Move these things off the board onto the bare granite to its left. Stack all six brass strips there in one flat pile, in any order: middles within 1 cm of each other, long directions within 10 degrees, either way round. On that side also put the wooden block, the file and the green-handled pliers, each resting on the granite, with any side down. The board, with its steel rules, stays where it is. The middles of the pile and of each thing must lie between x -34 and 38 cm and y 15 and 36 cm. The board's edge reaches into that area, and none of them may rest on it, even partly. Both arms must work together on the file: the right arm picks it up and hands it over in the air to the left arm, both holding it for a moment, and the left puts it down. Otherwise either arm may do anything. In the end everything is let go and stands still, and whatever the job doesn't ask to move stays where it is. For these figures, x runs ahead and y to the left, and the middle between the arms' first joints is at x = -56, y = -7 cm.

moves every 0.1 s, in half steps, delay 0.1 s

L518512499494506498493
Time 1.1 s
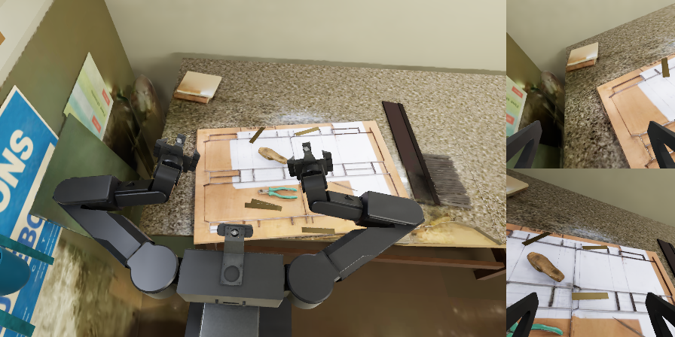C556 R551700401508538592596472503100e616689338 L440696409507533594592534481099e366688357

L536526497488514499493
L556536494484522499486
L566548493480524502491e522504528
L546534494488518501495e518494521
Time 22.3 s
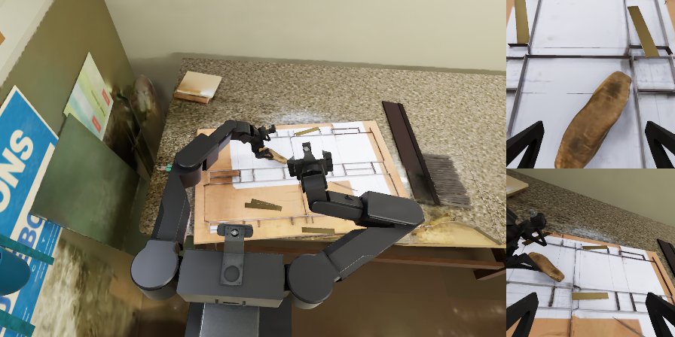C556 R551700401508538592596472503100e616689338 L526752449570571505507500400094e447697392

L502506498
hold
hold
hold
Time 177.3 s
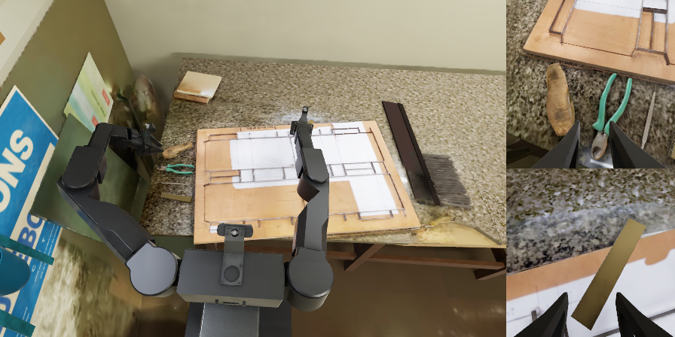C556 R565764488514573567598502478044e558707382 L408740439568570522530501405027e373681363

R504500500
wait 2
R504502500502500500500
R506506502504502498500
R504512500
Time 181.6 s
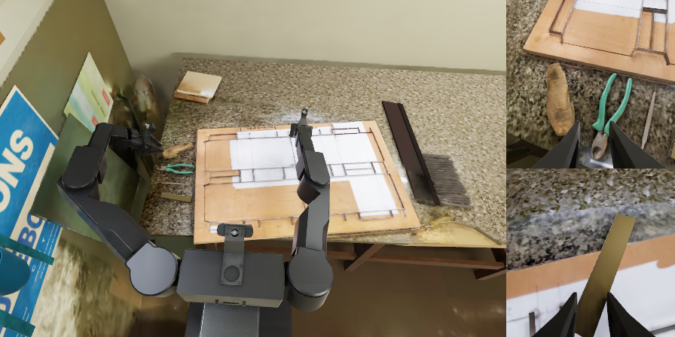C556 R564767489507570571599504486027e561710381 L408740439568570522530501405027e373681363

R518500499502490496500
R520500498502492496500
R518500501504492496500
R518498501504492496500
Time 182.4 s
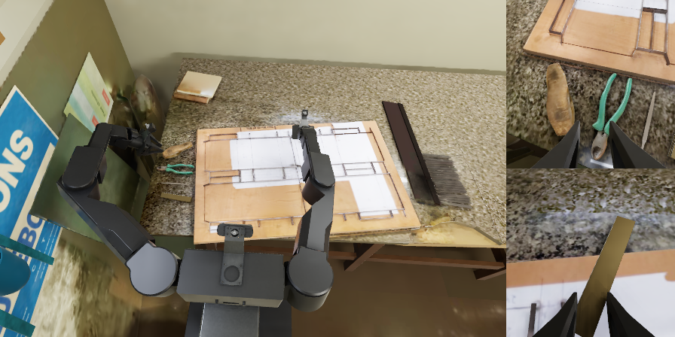C556 R564767489495566575600505503027e565711380 L408740439568570522530501405027e373681363

R522500498506492496500
R524500498508494495500
R526500498510492495500
R526500498506496494500
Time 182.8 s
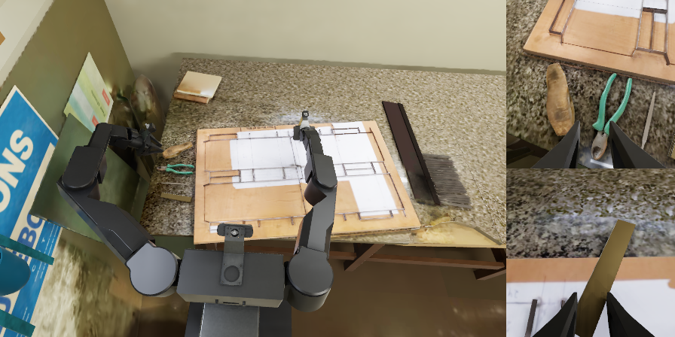C556 R564767489489561578599505510027e566711379 L408740439568570522530501405027e373681363

R524500498500502494500
R520500498500502494510
R520498498500502494510
R522498498500502494507
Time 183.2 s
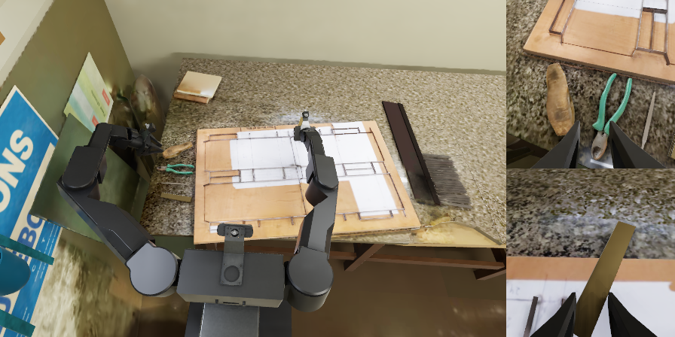C556 R563767489488561579599505511034e567712379 L408740439568570522530501405027e373681363

R522498498
R524500498500504494500
R522498498500504496500
R522498498496506496500
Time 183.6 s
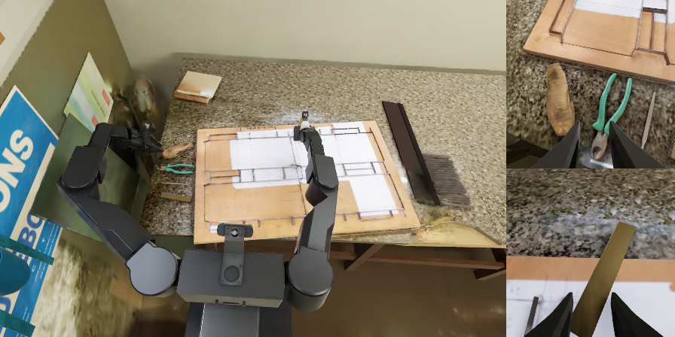C556 R563767489489561578599504511035e567711379 L408740439568570522530501405027e373681363

R522496498492510495500
R522496498490514497500
R510496499492514499500
R504496502494512498500
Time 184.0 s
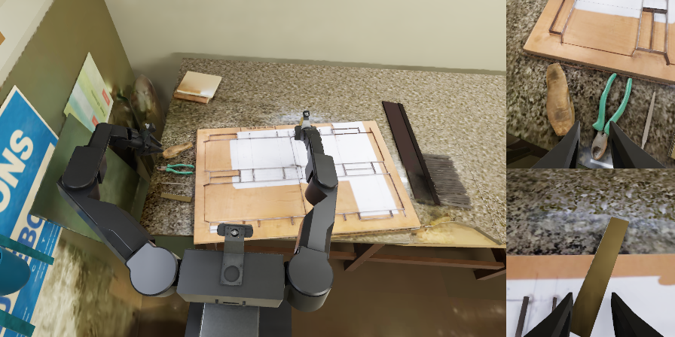C556 R566767489497566575600502503035e566710379 L408740439568570522530501405027e373681363

R500496502494510500500
R498496502494512500500
R502496500496512500500
R498496500496510502500
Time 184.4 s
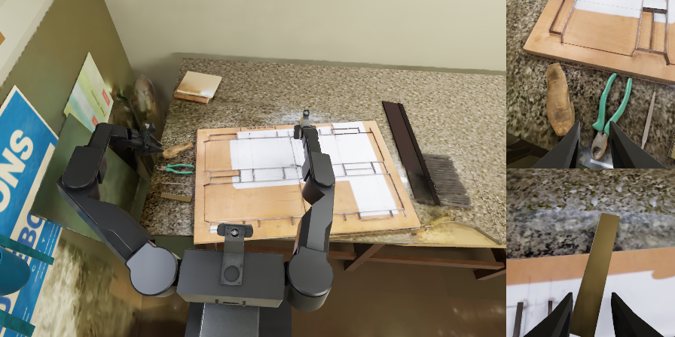C556 R567767489503569573600501496035e563710380 L408740439568570522530501405027e373681363

R496496500496510502500
R494496500498512502500
R494496500498512504500
R492496503498506504500
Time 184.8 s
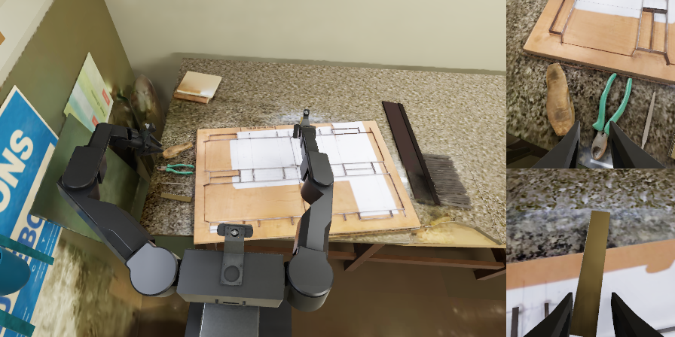C556 R568767488508570571599500489035e562710380 L408740439568570522530501405027e373681363

R490496503
R494496502
R492494503
R490496503
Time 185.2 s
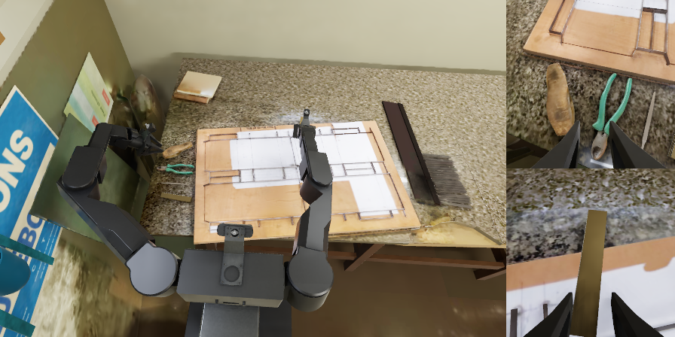C556 R568767488509570571599500488035e562709381 L408740439568570522530501405027e373681363

R494496502
R496496502
R496496502
R496496502
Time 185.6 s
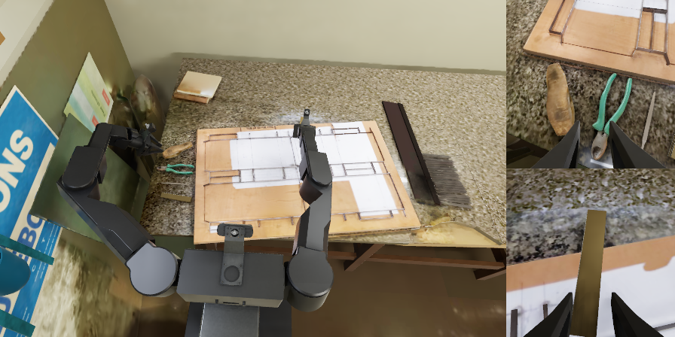C556 R568767488508571570599501487035e561709381 L408740439568570522530501405027e373681363

R494496502
R496496502
R496496502
R496496502
R496496502
R494496502
R494500502502500502500
R494506502504500502500
R496506500
R492506499
R490506499
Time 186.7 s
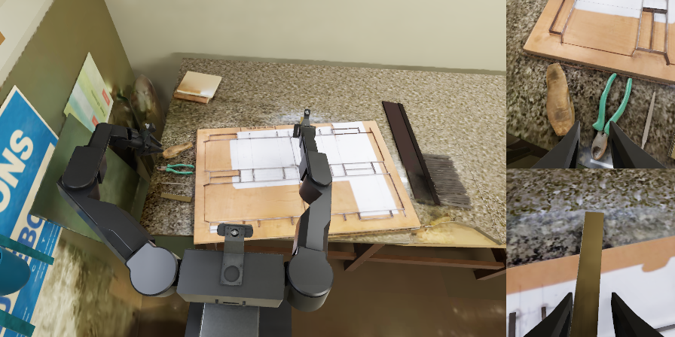C556 R568767489509569571599501486035e561710381 L408740439568570522530501405027e373681363

R490506499
R490506499
R490506499
R490506499500496500477
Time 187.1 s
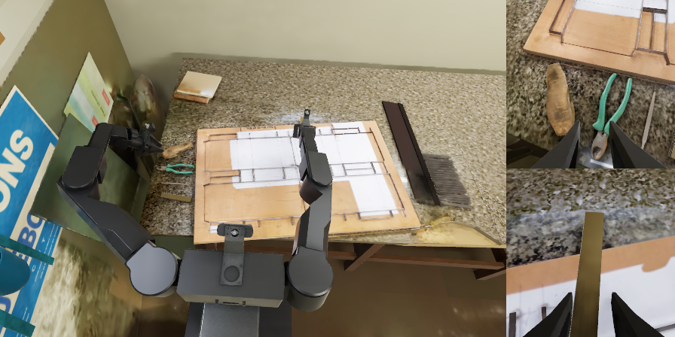C556 R569767489510569572599501486031e562710380 L408740439568570522530501405027e373681363

R492506499500498500477
R486506499500496500487
R488506499498498500491
R488506501498498500491
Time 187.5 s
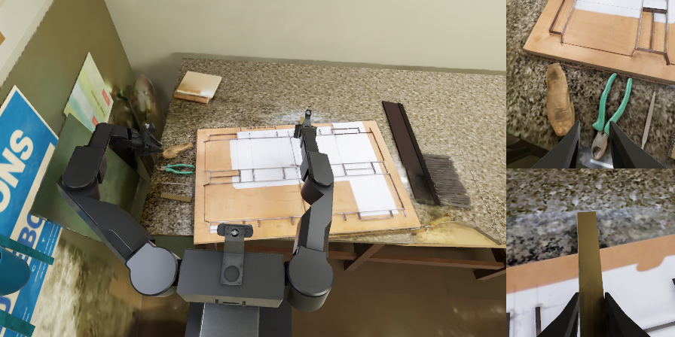C556 R569767489510569572599501486023e563710380 L408740439568570522530501405027e373681363

R488506501498498500491
R486504501
R486506501
R486504501
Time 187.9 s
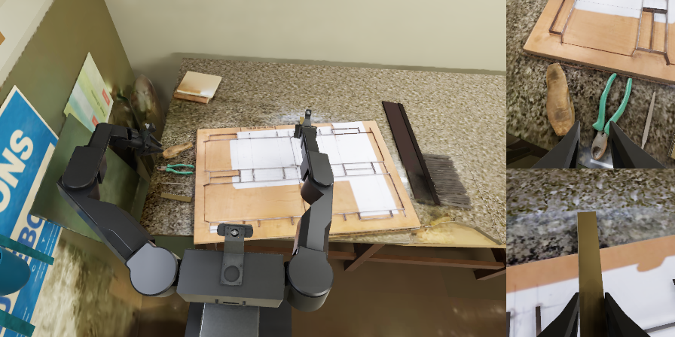C556 R569767489509569572599501486023e563710380 L408740439568570522530501405027e373681363

R486504501
R486504501
R486504501
R486504501
R486504501
R486504501
R486504501
R486506501
R486504501
R486504501
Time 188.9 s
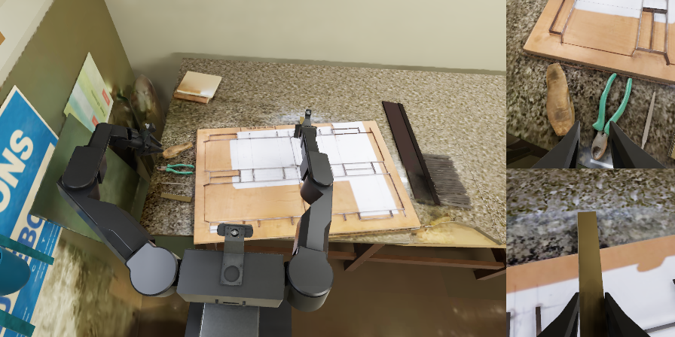C556 R569767489509569572599501486023e562710380 L408740439568570522530501405027e373681363

R486504501
R486506499
R488504503504498500490
R490504507508498499490
R494504504
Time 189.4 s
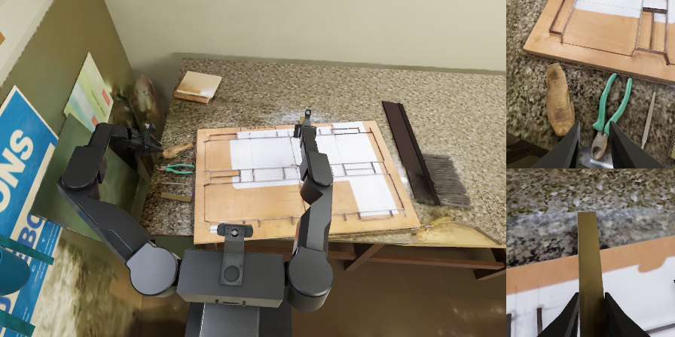C556 R569767489509567574599501486023e562710380 L408740439568570522530501405027e373681363

R500500500
hold
hold
hold
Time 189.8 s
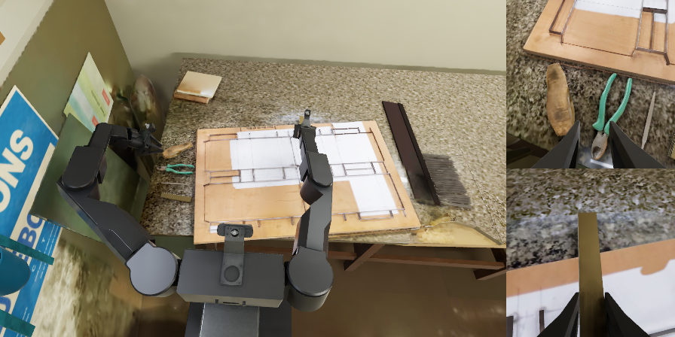C556 R569767489509567574599501486023e562710380 L408740439568570522530501405027e373681363

R500496500
R500492502
R500486504
R504482504
R504476506
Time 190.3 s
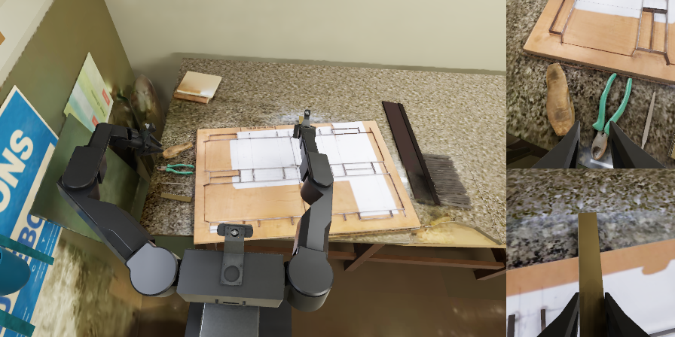C556 R568767489509567574599501487023e563710380 L408740439568570522530501405027e373681363

R505468508
R505454512
R505440514
R508424519
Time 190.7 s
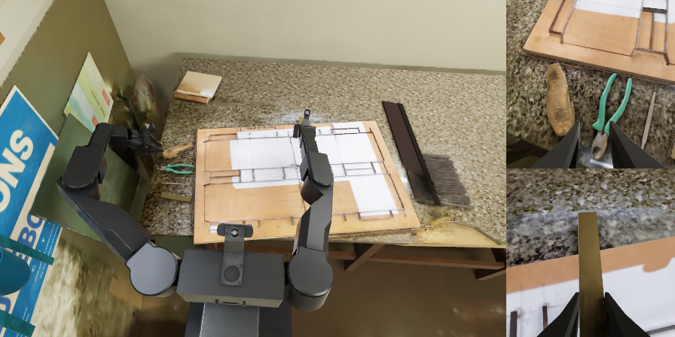C556 R567766488508570571599502487023e563709380 L408740439568570522530501405027e373681363

R506410524508500497490
R512416523508502497490
R514432519510504497490
R511454513508504497490
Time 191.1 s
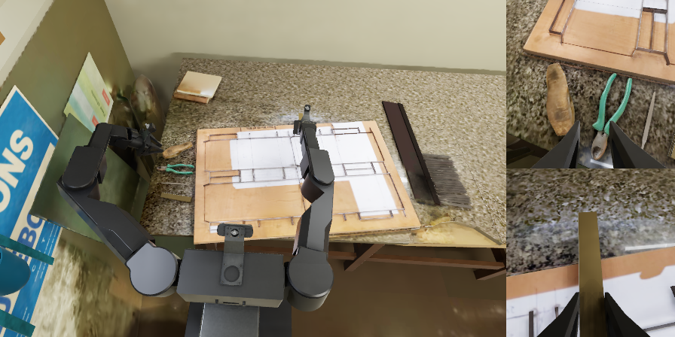C556 R568760490508570571599502487023e562706381 L408740439568570522530501405027e373681363

R507458513506500498490
R507458513506500498490
R513460511508504497490
R507462511506502500490
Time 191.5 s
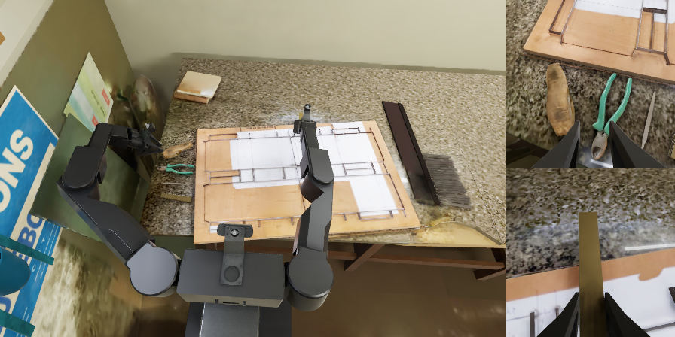C556 R568759490509569572599502486023e562706381 L408740439568570522530501405027e373681363

R497474508
R510486503
R506498500
hold
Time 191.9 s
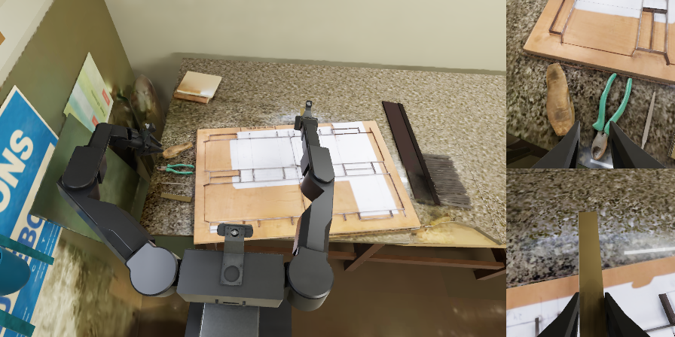C556 R568755492508567573599502487023e563704381 L408740439568570522530501405027e373681363

hold
hold
R479496484500494500490
R455492469500486500490
R427490460502474500490
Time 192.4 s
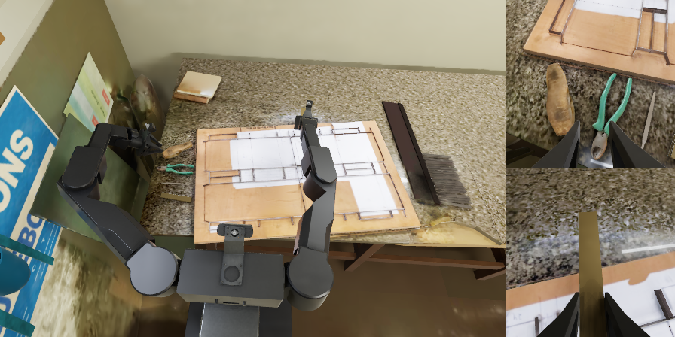C556 R565752488507567574599502489023e569704378 L408740439568570522530501405027e373681363

R416500454500474500490
R412502457498474500490
R422502454498476500490
R434504453500478498490
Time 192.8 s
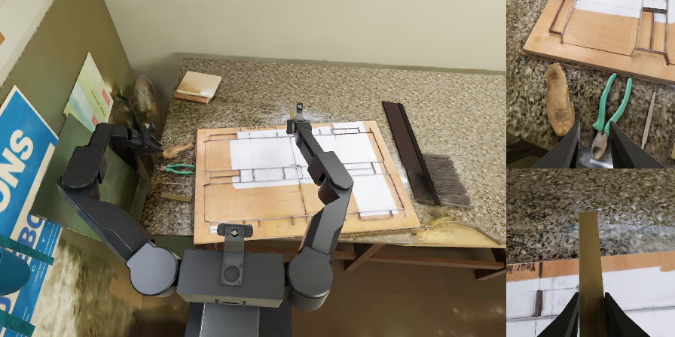C556 R551750481495567574600503504023e579705374 L408740439568570522530501405027e373681363

R436510449500478498490
R453514464498484498490
R451512464498484498490
R449510458500482498490
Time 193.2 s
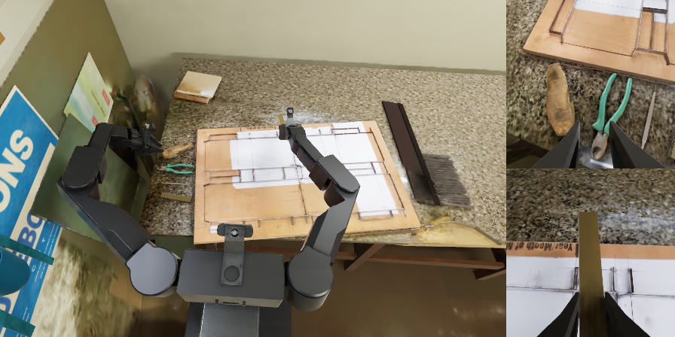C556 R542751475489567573599502513023e583706372 L408740439568570522530501405027e373681363

R436510449500478498490
R455514461498484498490
R455512463498484500490
R453510460498484500490
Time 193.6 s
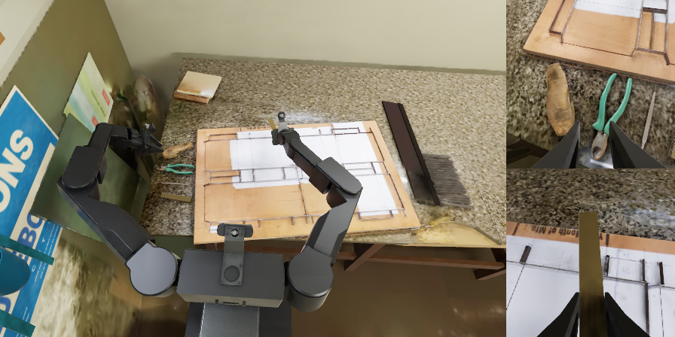C556 R532750468481567572597502524023e584707371 L408740439568570522530501405027e373681363

R440512449498482498490
R455512461498486498490
R455512461498484498490
R453510458500484498490
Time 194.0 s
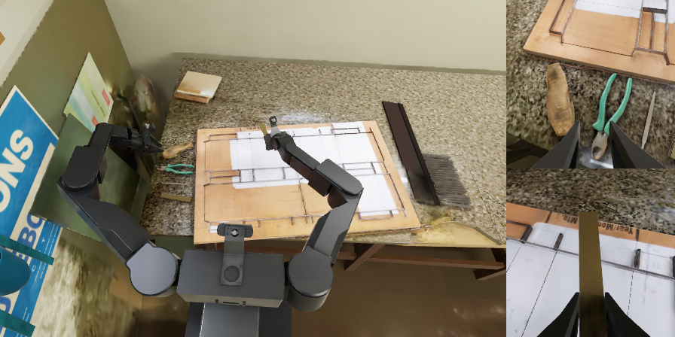C556 R523750461474567569594502533023e585707371 L408740439568570522530501405027e373681363

R438512449500480498490
R453512460498484500490
R455512463498486500490
R447510458498484500490
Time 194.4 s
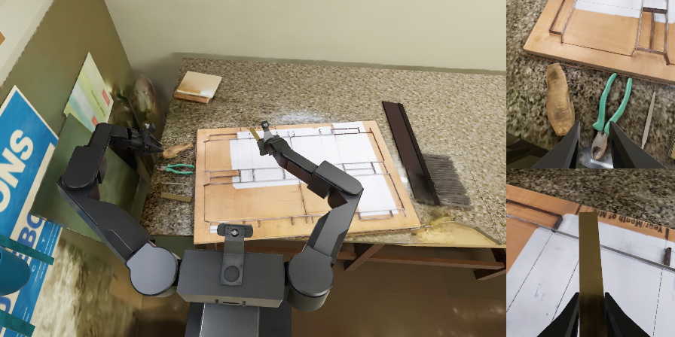C556 R513750454467567566590502543023e585708371 L408740439568570522530501405027e373681363

R432510447498478498490
R449512460498484498490
R443510462500484500490e488518505
R436510455500480500490e485520507
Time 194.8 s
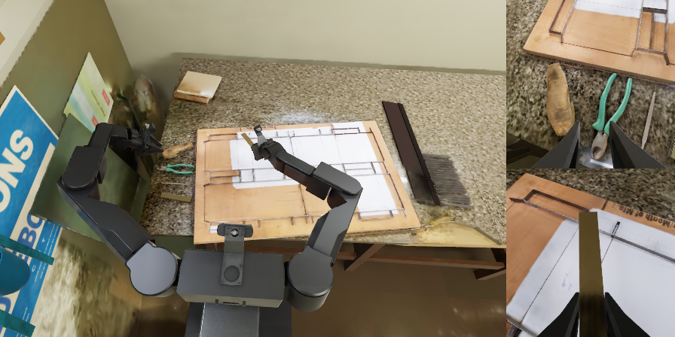C556 R504752447462568563586501552023e583709371 L408740439568570522530501405027e373681363

R422510446498478502490
R441500461500484502490
R443500462500484500490
R441504459500482500490
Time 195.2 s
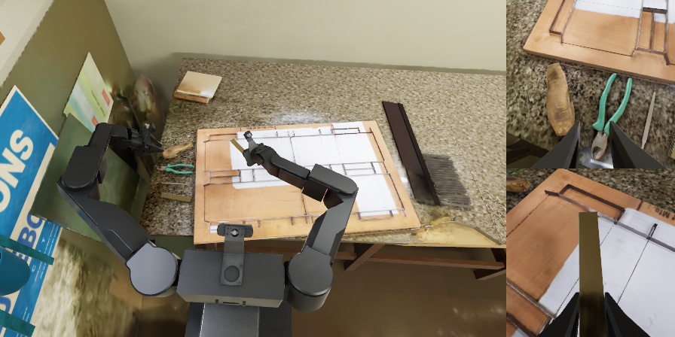C556 R494751440455567558580502560023e580710373 L408740439568570522530501405027e373681363

R426504450500478500490
R441504459498482500490
R445506458498484500490
R442506456500482500490
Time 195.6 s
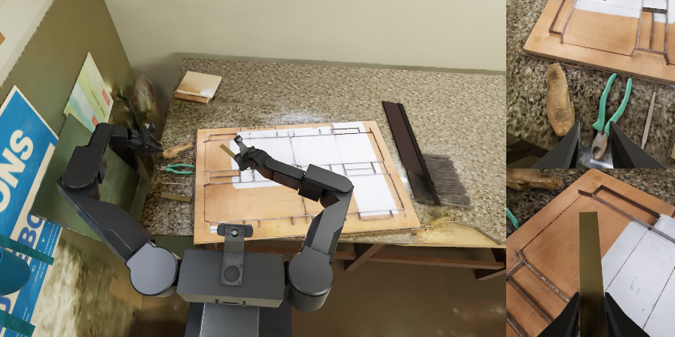C556 R484751433449567553573502568023e577711375 L408740439568570522530501405027e373681363

R426506446500476498490
R445506458500484498490
R447504462500484500490
R445504458500482500490
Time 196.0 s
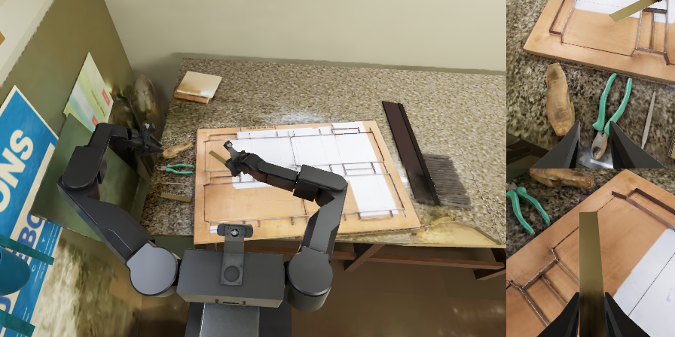C556 R475751427444568548566502575023e573711377 L408740439568570522530501405027e373681363

R430504449500480500490
R445502458500484500490
R447502458500484500490
R447504458500482498490
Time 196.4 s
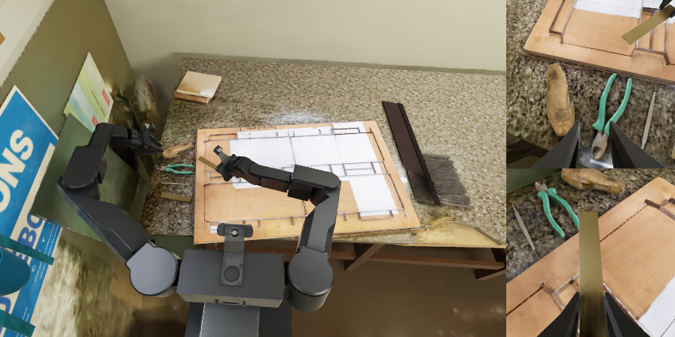C556 R466751421440568542559502581023e567711379 L408740439568570522530501405027e373681363

R430504447500478498490
R447502460500484500490
R451502464500484500490
R447506460500484500490
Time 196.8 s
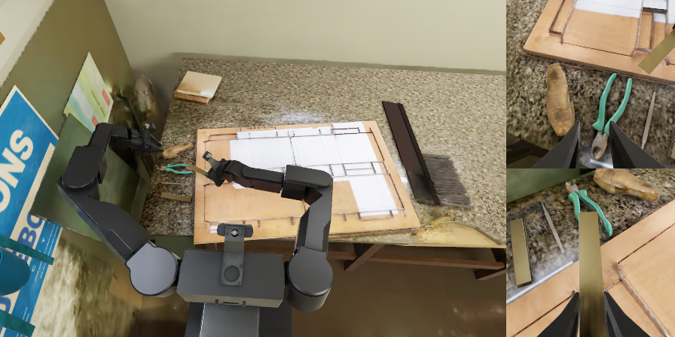C556 R456752413435568535549502587023e560712381 L408740439568570522530501405027e373681363

R430506449500480500490
R449504462500484500490
R458514471502488498490
R454526472502488498490
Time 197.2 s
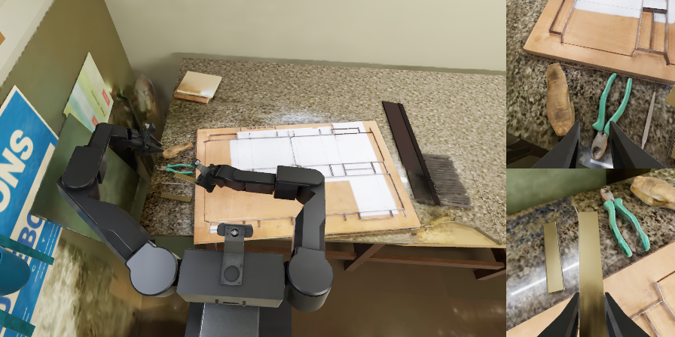C556 R445752405432568528539502592023e553713382 L408740439568570522530501405027e373681363

R437532459500482498490e446526504
R451524466498486500490
R468532478496492500490
R475536486500494500490
